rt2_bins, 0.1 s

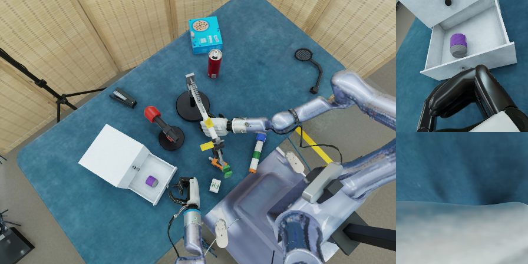R 459 -1 25, 34 -34 -88, 36 91 -21, 73, tips -29 82 128, -42 139 141, -31 76 72, -48 78 65, -63 79 55. L 339 310 37, 57 57 -59, 29 -82 -50, 23, tips 9 95 112, 30 114 138, 29 79 84, 44 75 72, 59 76 62. Camera 242 261 920, 22 -19 -96, -65 -76 0

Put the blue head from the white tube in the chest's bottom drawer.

0 130 128 128 128 128 128 63 128 128 128 128 128 128 128 128 128 128 128 128 128 128 128 128 128 128 128 128 128 188 128 128 128 128 128 128 128 128 128 128 128 128 128 128 128
